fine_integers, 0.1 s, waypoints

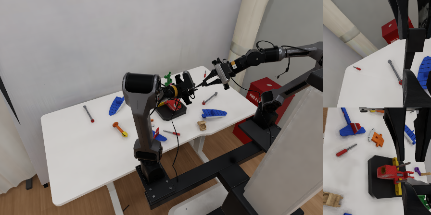R 187 -79 301, 44 62 -65, 83 1 56, 19. L 204 -18 280, 19 -95 -27, -82 0 -58, 20. Camera -392 449 840, 66 -33 -68, -45 -89 0
18727,-7894,30087,-17557,-21987,-12847,1887,20384,-1791,28005,11771,-18647,15632,1997

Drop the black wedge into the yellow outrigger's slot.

18679,-7829,30120,-17557,-21807,-13024,928,19983,-1236,28528,11664,-18577,15648,2032
